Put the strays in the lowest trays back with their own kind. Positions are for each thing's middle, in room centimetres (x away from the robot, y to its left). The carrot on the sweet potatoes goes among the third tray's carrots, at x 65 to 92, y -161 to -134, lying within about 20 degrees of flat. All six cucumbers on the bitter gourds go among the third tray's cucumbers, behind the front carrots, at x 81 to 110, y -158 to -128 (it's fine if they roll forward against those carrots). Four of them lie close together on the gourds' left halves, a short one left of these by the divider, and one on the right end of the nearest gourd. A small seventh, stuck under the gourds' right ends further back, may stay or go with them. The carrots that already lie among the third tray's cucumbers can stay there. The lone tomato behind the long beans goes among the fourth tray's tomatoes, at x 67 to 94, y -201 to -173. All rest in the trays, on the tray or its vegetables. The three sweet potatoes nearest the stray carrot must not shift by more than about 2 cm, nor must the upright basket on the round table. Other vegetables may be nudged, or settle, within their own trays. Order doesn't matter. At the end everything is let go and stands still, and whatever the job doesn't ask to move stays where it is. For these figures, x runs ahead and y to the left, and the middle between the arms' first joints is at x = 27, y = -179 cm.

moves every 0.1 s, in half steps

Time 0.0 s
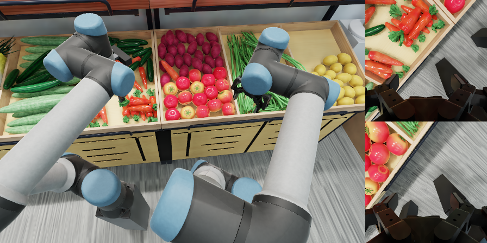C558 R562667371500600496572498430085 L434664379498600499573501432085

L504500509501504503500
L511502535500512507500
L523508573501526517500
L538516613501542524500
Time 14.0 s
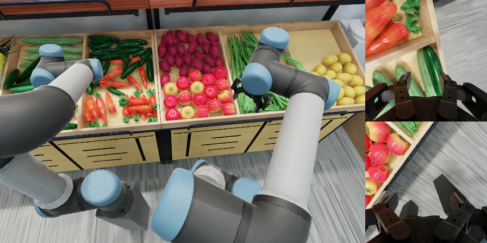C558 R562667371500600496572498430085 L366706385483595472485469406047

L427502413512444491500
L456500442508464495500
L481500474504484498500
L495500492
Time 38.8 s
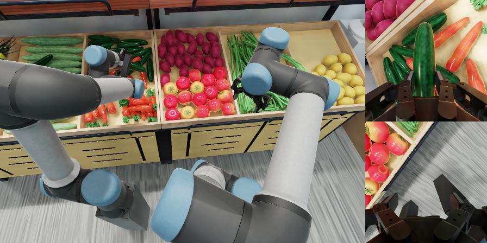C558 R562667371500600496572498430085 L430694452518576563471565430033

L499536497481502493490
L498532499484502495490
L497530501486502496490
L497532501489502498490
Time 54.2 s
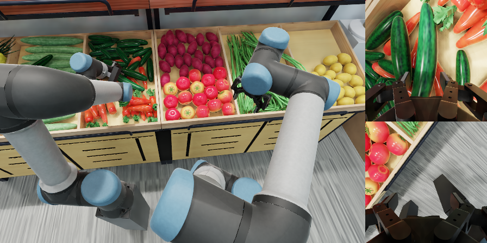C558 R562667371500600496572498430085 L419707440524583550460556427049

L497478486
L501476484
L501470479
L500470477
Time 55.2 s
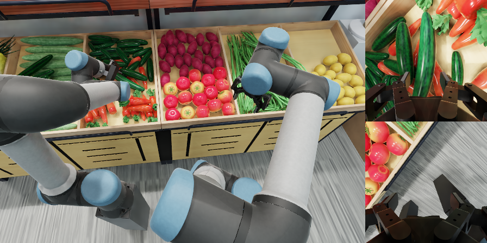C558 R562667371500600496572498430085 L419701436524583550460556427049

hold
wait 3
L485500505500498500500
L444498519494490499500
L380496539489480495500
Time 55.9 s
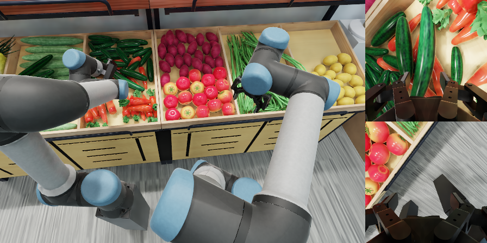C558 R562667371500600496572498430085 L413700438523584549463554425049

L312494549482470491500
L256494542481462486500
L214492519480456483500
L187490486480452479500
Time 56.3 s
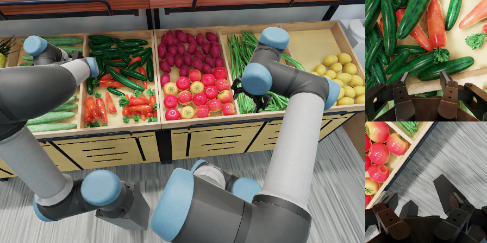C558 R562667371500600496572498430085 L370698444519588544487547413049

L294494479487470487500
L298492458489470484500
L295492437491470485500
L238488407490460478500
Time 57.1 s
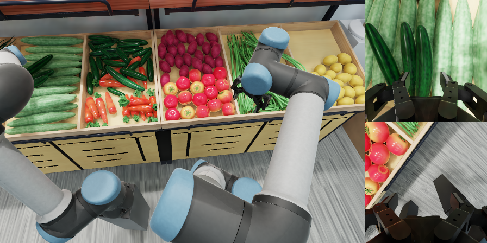C558 R562667371500600496572498430085 L308695424520589541524537410049

L497504501
L497504501
L497504501
L497504501
hold
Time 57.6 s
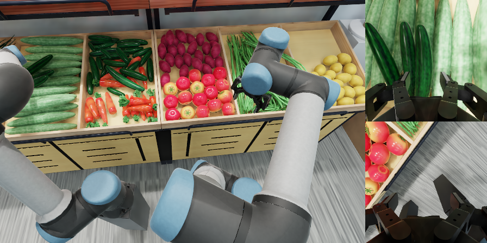C558 R562667371500600496572498430085 L308695424521589541524536410049

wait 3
L501510506
L500522512494502501500
L502530515492502502500
L501530517492502502500
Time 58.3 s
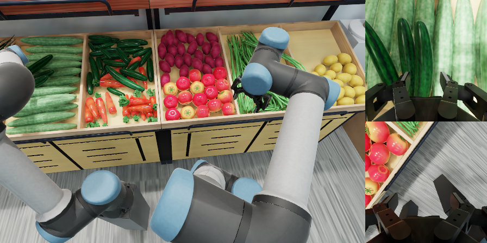C558 R562667371500600496572498430085 L307698426520590539523534409049

L504530517493502500500
L502520513
L505522510
L507524511499502502500
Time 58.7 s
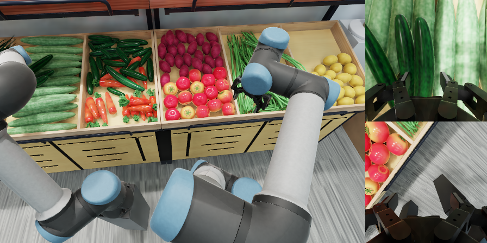C558 R562667371500600496572498430085 L308703428520591536522532408049

L508532514
L508532514497502501500
L509534512
L508524510
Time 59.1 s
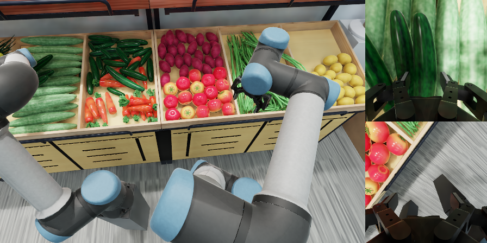C558 R562667371500600496572498430085 L309708430520591535521531407049

L506514506
L503510502
L503508502497500501468
L503506502497500501468
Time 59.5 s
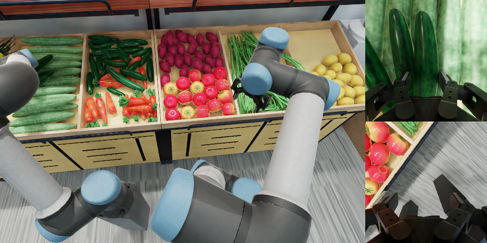C558 R562667371500600496572498430085 L309709431520592535521531407042

L504506500498500499470
L504506500500500500481
L506506499500500500482
L506506499498500499482
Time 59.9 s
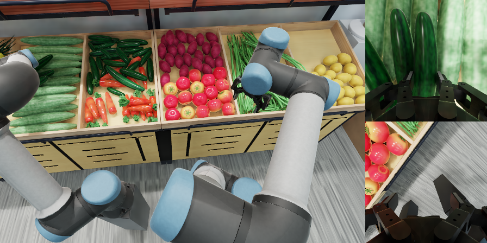C558 R562667371500600496572498430085 L309709431519592535521531407035

L506506499
L504506498
L504506498
L504506498
L503494499500500500490
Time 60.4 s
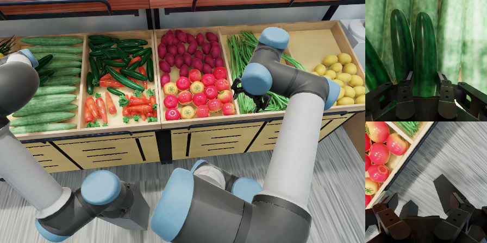C558 R562667371500600496572498430085 L309709431520592535521531407035

L503482499503500499490
L503470499504500500490
L503464499504500500490
L501462498506500501490
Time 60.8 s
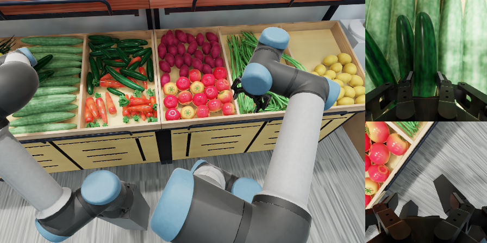C558 R562667371500600496572498430085 L309705431520591537521533408035

L501470498
L501468498511500502490
L500464500515500502490
L500456500520500503490
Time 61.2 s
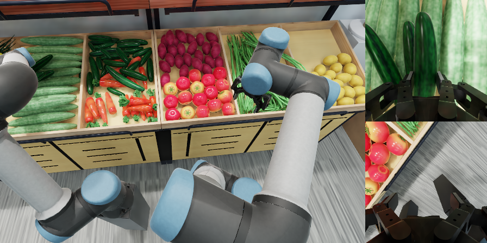C558 R562667371500600496572498430085 L309701431519589541520538410035

L498458499517500503490
L498460499517500503490
L498460499520500503490
L500458500521500504490
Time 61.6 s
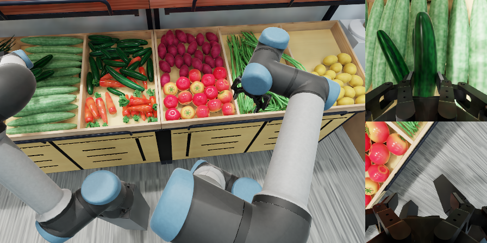C558 R562667371500600496572498430085 L309695432518583552520549415035

L501458498520500503490
L500458500517498503490
L498458499518498502490
L498458499520498503490
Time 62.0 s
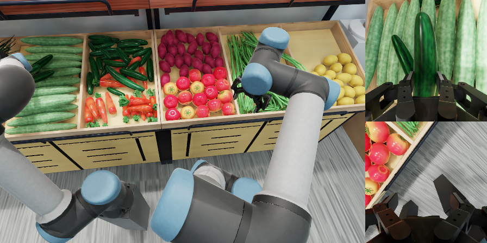C558 R562667371500600496572498430085 L309689432517578560520557420035

L499460497520500503490
L501472498512500503490
L501484498
L499492497
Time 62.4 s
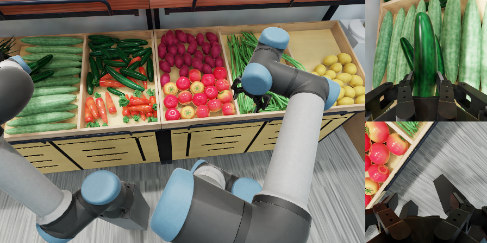C558 R562667371500600496572498430085 L309686432516573566519564425035

L499492497
L501492498
L501494498
hold
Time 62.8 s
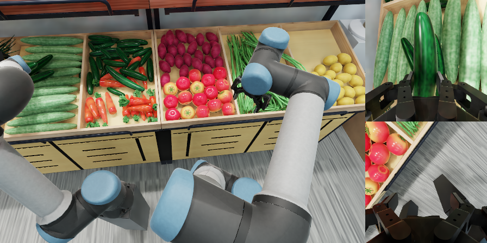C558 R562667371500600496572498430085 L309685432516573566519564425035

hold
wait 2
L516502512499504502490
L558504543499514506490
L624508585498530515490
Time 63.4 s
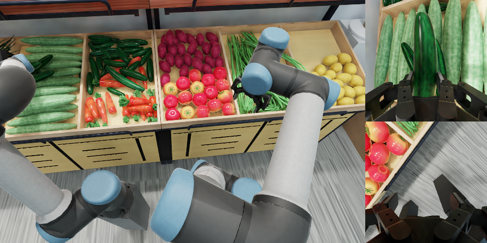C558 R562667371500600496572498430085 L312685434517573566516564425035

L691512620500544523490
L749514637503556530490
L793516634506562532490
L702510584504542521490
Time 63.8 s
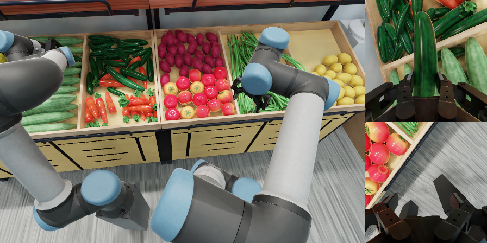C558 R562667371500600496572498430085 L358688459525577559477564427035

L714510568506544520490
L742508557507550523490
L718508547508546521490
L707506526509542520490
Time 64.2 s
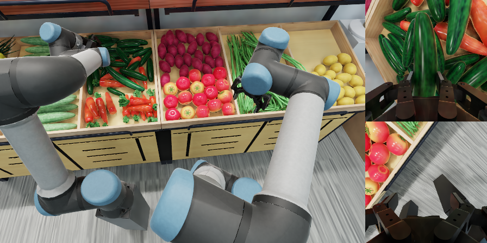C558 R562667371500600496572498430085 L396689468531578555451562439035

L706506512512542519490
L762506506511552523490
L699504493510542518490
L626502491507526511490
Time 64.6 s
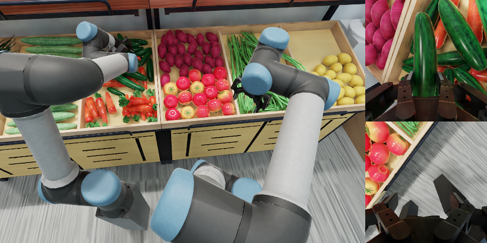C558 R562667371500600496572498430085 L434690468536578551430558459035

L555502494504512505490
L515500498
hold
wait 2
L502512501496500500490
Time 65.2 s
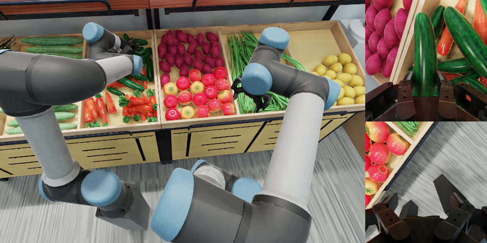C558 R562667371500600496572498430085 L438690468536578550428558462035

L502524501491500499490
L502534501487500499490
L500536500488500497490
L500536500489500498490
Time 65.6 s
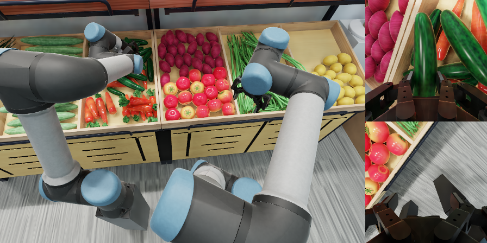C558 R562667371500600496572498430085 L438695468537581545428556458035

L497538501492500498490
L499538502491500499490
L499538502491500499490
L499526502
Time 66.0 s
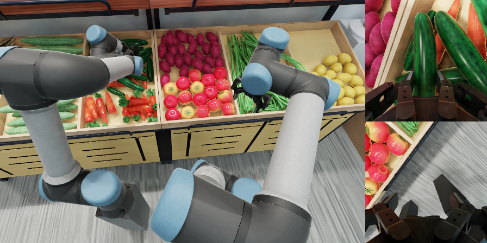C558 R562667371500600496572498430085 L438701468537583541429554456035

L499518502
L499512502
L499512502500500500516
L500508500500500500516
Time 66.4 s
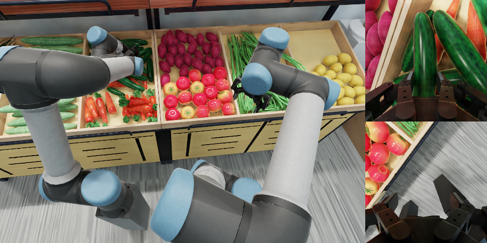C558 R562667371500600496572498430085 L438702468537583541429554456038

L500508500500500500516
L500506500498500499508
L500506500
hold
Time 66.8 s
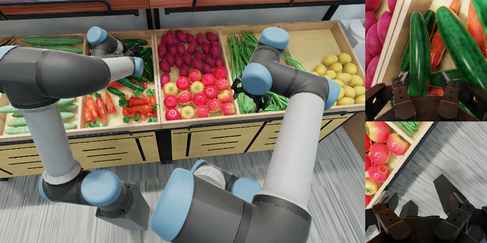C558 R562667371500600496572498430085 L438703468538583541429554455050

hold
hold
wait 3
L496490495502500501500
L492480490504500500500
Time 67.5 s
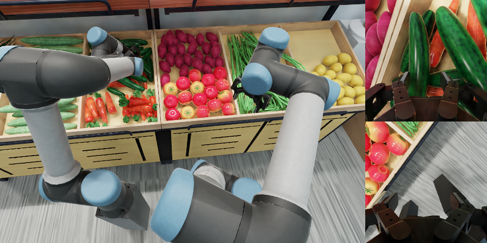C558 R562667371500600496572498430085 L438703467538583541429554455050

L490470486
L490468486506500501500
L491470488
L494470487513500501500
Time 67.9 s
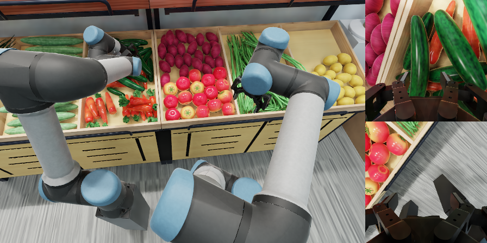C558 R562667371500600496572498430085 L436698465537582543428555457050

L498468487521500501500
L498468487522500502500
L500466488523500505500
L500466488524500503500
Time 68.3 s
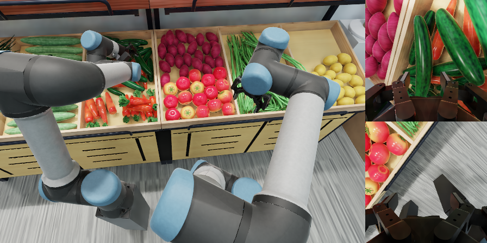C558 R562667371500600496572498430085 L436694463536577552428559463050

L503468488524500503500
L502478492513500501500
L502488497
L501494498
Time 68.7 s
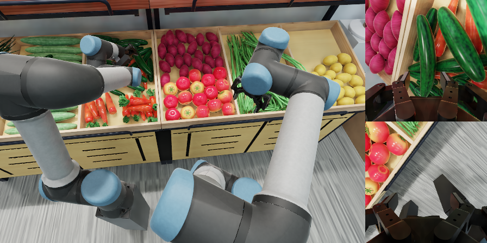C558 R562667371500600496572498430085 L436691462535572560427561469050

L501494498
L503494499
L502496501
L500498500
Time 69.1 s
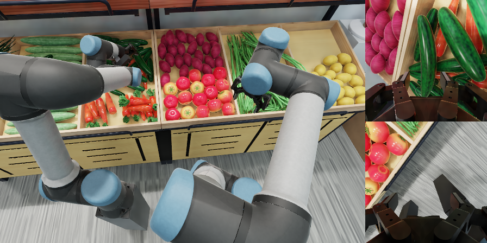C558 R562667371500600496572498430085 L436690462535572560427561469050

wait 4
L490500505498498496500
L459504517492492490500
L411510534484482481500
L357516546476470471500
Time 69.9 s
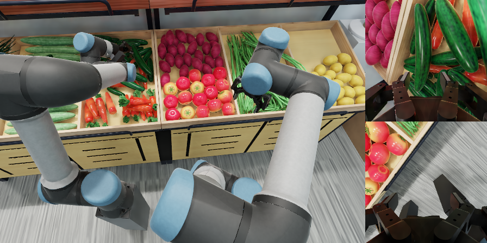C558 R562667371500600496572498430085 L426691465536573558434564461050

L307518550470462461500
L264516540467454451500
L229514524467448442500
L203508498469444436500
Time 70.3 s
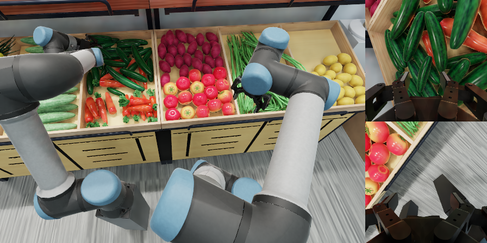C558 R562667371500600496572498430085 L384692472543572555471569434050

L188504470473442434500
L297502471484462457500
L301500453487462457500
L292496433489460453500
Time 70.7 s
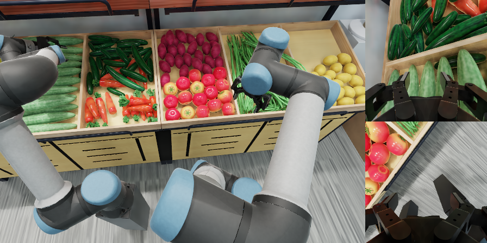C558 R562667371500600496572498430085 L349692467548565559505565424050

L228490403488450439500
L271492399492456448500
L325494411496466460500
L391498440499478476500
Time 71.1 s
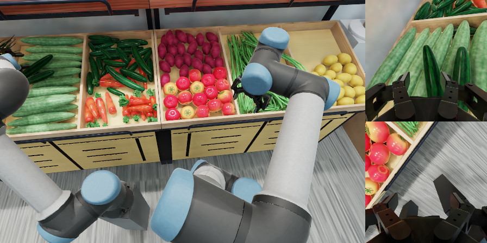C558 R562667371500600496572498430085 L305689450549552570546552428050

L451502472500492488500
L487506494
L498508499
L498508499
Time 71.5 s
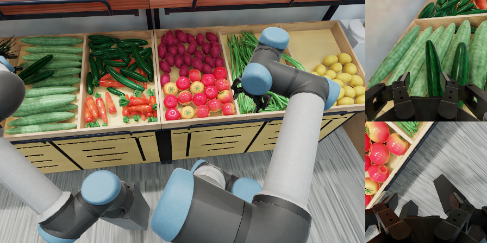C558 R562667371500600496572498430085 L300688447549550572551550430050

L498506499
L500506500
hold
hold
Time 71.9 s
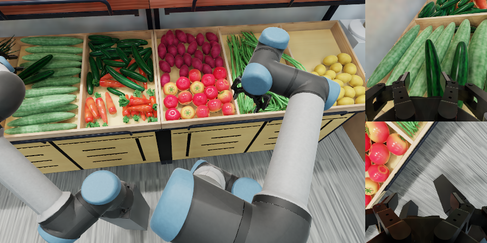C558 R562667371500600496572498430085 L299689447549550572551550430050

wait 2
L502512504483500497500
L502524508468500494500
L502522508472500497500
L502522508471500498500
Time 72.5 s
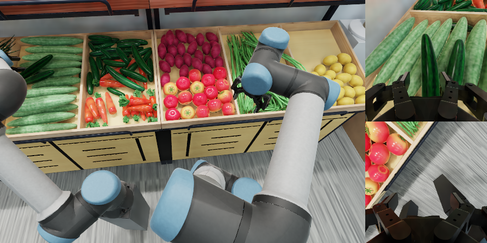C558 R562667371500600496572498430085 L300693447550559564552538424050

L505524510467500496500
L505520510471500498500
L505522510472500497500
L505524510467500496500
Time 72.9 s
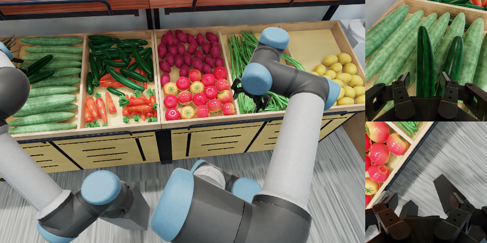C558 R562667371500600496572498430085 L300697449552568552553522418050

L504518509472500497500
L508518510482502498500
L513520510491502499500
L517524515491502499500
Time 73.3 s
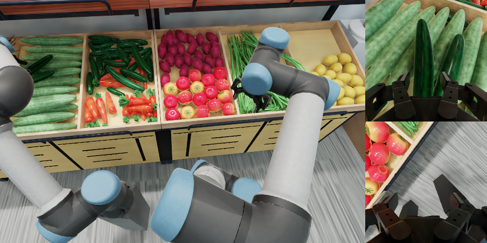C558 R562667371500600496572498430085 L301701450553573543553511416050

L517526515491500499500
L517526515491500499500
L512520512493500500500
L509512508
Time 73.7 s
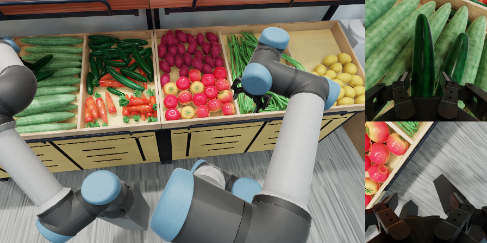C558 R562667371500600496572498430085 L304705452553575539553507415050

L504504505499500502467
L503502502500500500467
L502500501500500500469
L502498501500500500481
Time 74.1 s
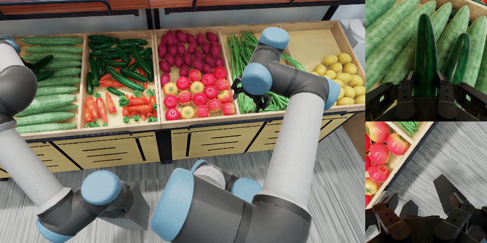C558 R562667371500600496572498430085 L304705453553575539553506416034

L502500501500500500483
L502500501500500500483
L502500501500500500483
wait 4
L500486500502500501490
L501474498504500500490
L501464498506500501490
L499462497508500502490
